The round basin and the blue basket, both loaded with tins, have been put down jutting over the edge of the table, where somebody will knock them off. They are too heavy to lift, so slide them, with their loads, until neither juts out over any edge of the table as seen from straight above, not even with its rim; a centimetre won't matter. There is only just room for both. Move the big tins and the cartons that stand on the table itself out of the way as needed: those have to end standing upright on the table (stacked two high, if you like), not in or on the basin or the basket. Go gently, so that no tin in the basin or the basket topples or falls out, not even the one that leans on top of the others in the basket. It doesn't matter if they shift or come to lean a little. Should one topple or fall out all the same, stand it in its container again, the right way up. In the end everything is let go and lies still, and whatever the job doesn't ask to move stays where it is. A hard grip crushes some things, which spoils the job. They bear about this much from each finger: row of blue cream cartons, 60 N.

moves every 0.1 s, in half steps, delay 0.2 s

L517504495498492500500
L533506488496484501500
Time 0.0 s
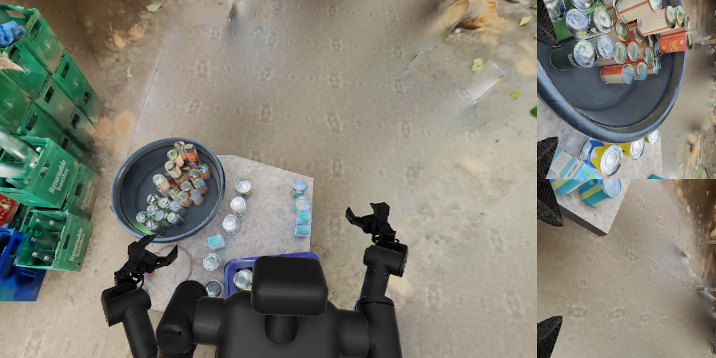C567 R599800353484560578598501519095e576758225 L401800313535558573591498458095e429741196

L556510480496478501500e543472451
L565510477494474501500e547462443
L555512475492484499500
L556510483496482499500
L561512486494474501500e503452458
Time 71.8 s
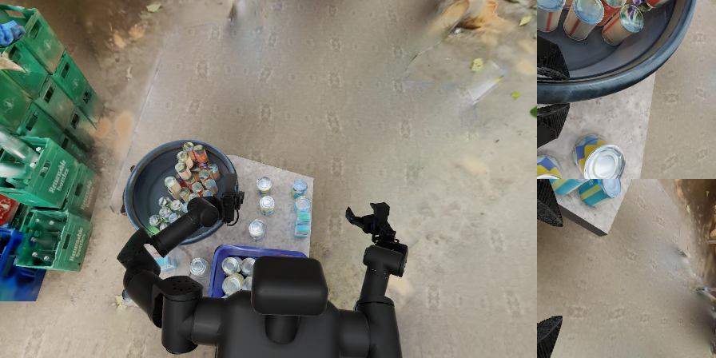C567 R599800353484560578598501519095e576758225 L464812368502581558600503492027e403733277

L530498489497504493490
L530500489497504493490
L530500491499504494490
L530498491499504494490
L530500489499504494490
L530500489497506493490
L530500489497506493490
L530500489497504493490
L530498489499504494490
L530498489499504494490
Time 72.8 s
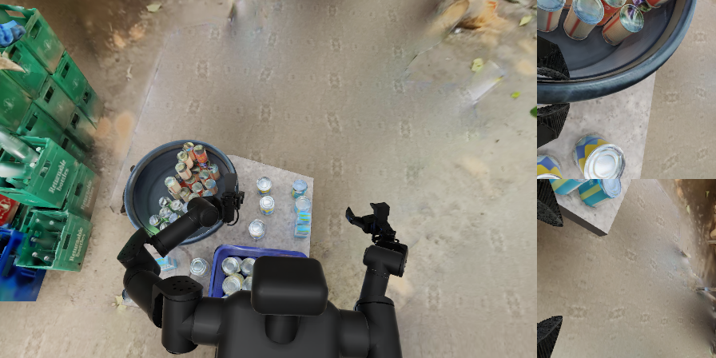C567 R599800353484560578598501519095e576758225 L464812368502581558600503492027e403733277

L534500490497504493490
L537500488497504493490
L541500487497504493490
L545500488499504494490
L547498486499504494490
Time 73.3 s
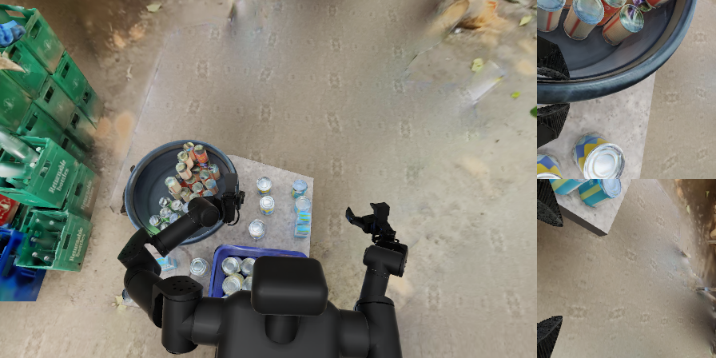C567 R599800353484560578598501519095e576758225 L464812368502581558600503492027e404734277

L549500486497506493490
L549500486497506493490
L551500485497504493490
L551500485497504493490
L553500485497504493490
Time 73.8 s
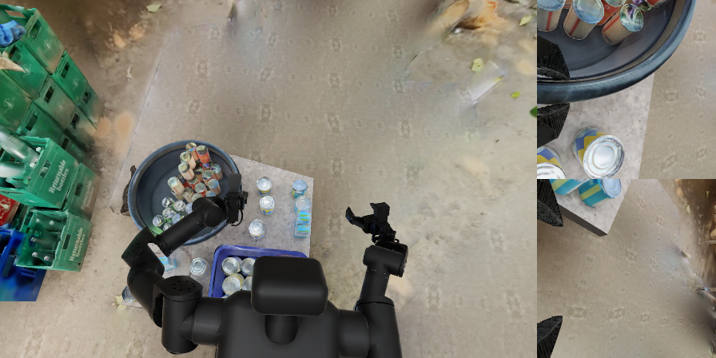C567 R599800353484560578598501519095e576758225 L468811367501581558600503493027e406735278

L553500485497504493490
L551500485497504493490
L551500485497504493490
L551500485499504494490
L551500485499504494490
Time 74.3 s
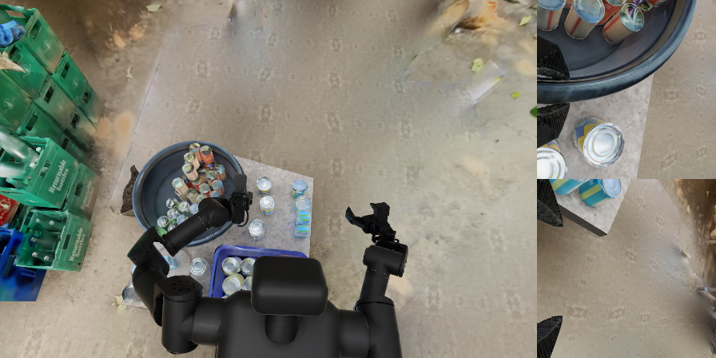C567 R599800353484560578598501519095e576758225 L474811367501581558600503493027e409737279

L551500485497506493490
L551500485497506493490
L549500484497504493490
L549500484497504493490
L549500484497504493490
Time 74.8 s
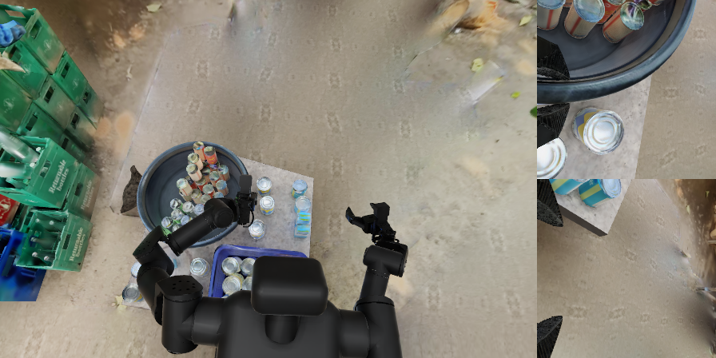C567 R599800353484560578598501519095e576758225 L479811366501581558600503493027e412739280

L549500484497504495490e525516498
L548500484497504495490e523516498
L539500485497504493490
L535502486499504494490
L537502488499504494490
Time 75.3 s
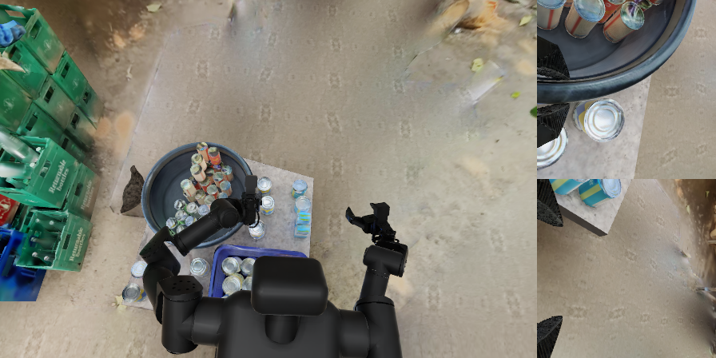C567 R599800353484560578598501519095e576758225 L484811365501582558600503494027e416741280

L539502487497504493490
L539502485497504495490
L539502485497504495490
L539502485497506493490
L533502484497506493490
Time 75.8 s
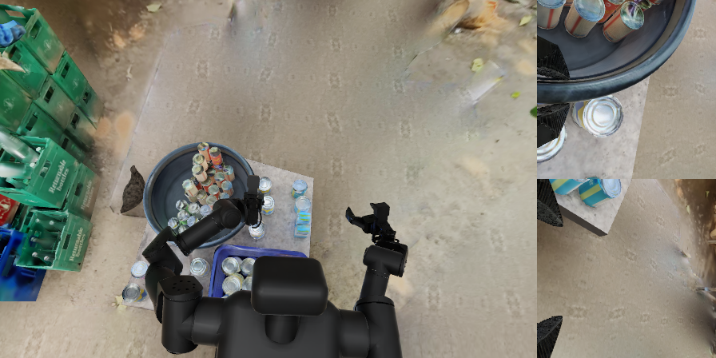C567 R599800353484560578598501519095e576758225 L486811366501581558600503495027e418742280

L531500485497506493490
L531502485497506493490
L531502485497506493490
L531500485497506493490
L531502485497506493490
L531502485497506493490
L531500485497506493490
L531500485497506493490
L531502485497506493490
L531502485497506493490
L531502485497506493490
L531502485497506493490
L516500493497506493529
L500500500497506493529
L498490500498504498523
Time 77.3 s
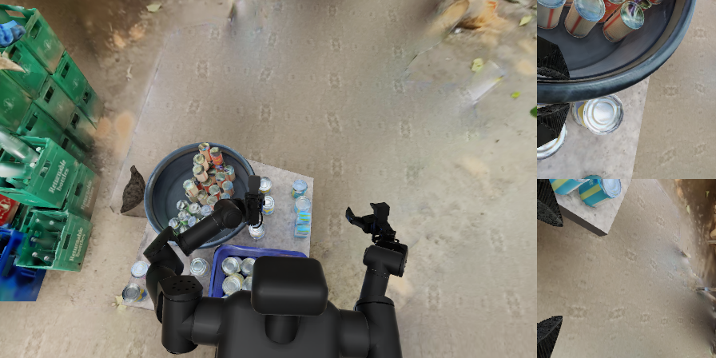C567 R599800353484560578598501519095e576758225 L487811366503581558600502493031e418742280

L491480505502498502509
L499462506
L499450504
L498428502
L497418495
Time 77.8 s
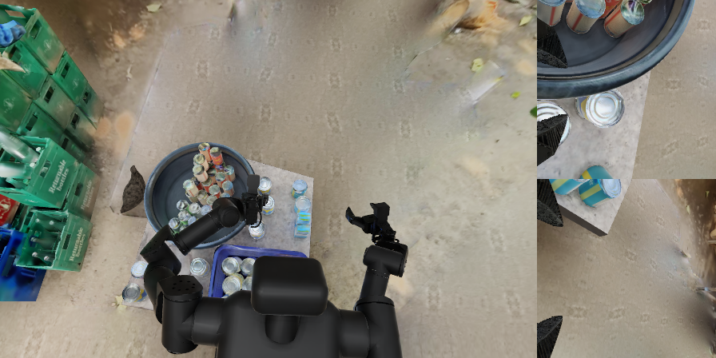C567 R599800353484560578598501519095e576758225 L487806364505582557600500492054e416740281

L496422477
L495434460
L496460455
L496478463
L493488468
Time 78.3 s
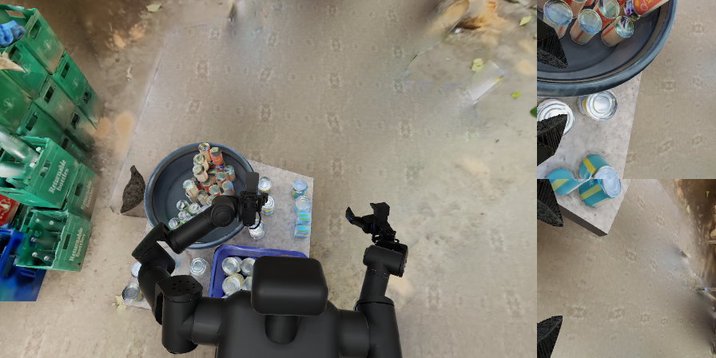C567 R599800353484560578598501519095e576758225 L487789357505582557600500492054e411738280

L496490477
L495494481
L497494485
L496496487
L496494489
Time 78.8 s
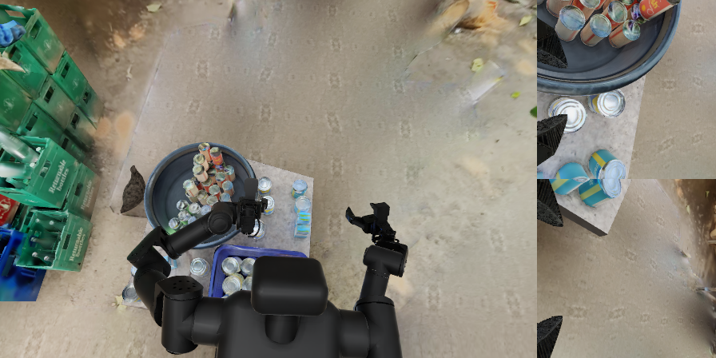C567 R599800353484560578598501519095e576758225 L486788351505582557600500492054e409738277

L496496489
L496496489
L496496489
L495496493e489488504
L496498497e491488506
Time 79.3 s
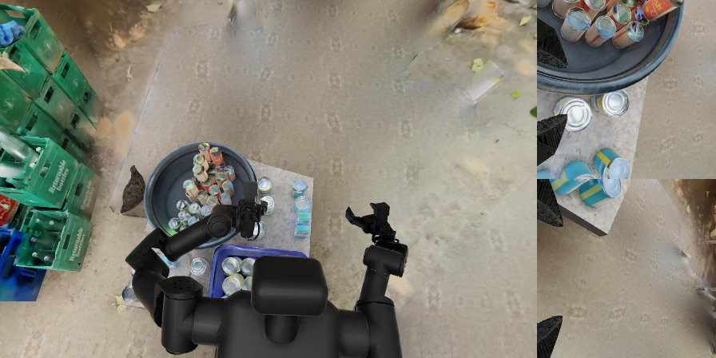C567 R599800353484560578598501519095e576758225 L486787348505582557600500492054e408738276

L498498502
hold
L498496502
L498496502
hold
hold
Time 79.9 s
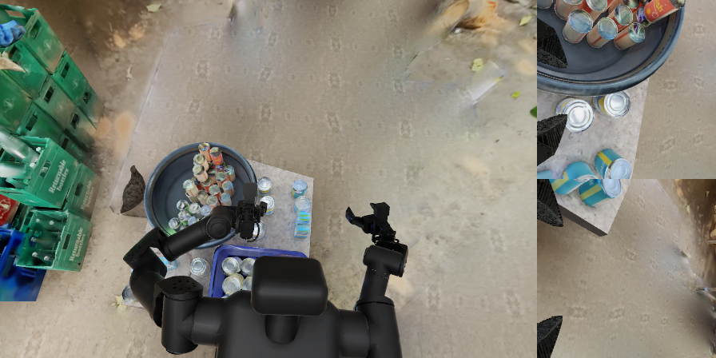C567 R599800353484560578598501519095e576758225 L486786347505582557600500492054e407737276

hold
hold
hold
hold
hold
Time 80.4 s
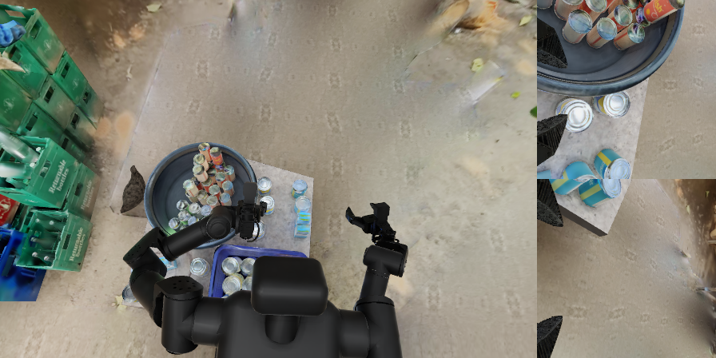C567 R599800353484560578598501519095e576758225 L486786348505582557600500492054e406737276

hold
hold
hold
hold
hold
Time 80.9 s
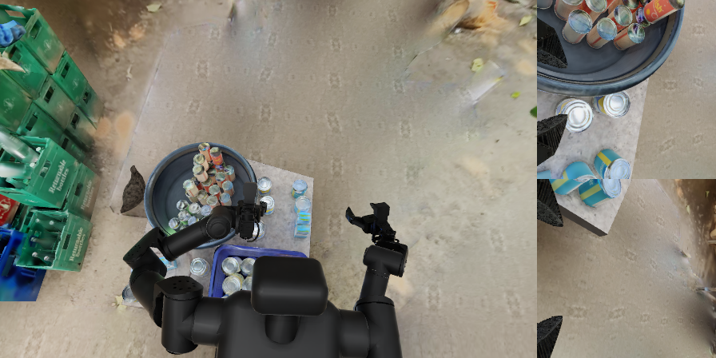C567 R599800353484560578598501519095e576758225 L486786348505582557600500492054e406737276

hold
hold
hold
hold
hold
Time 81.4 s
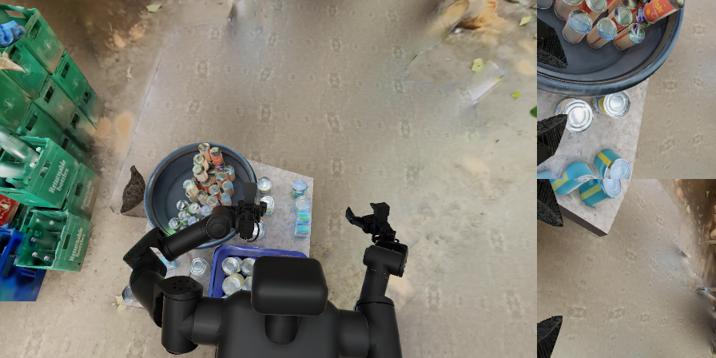C567 R599800353484560578598501519095e576758225 L486786348505582557600500492054e406737276

done
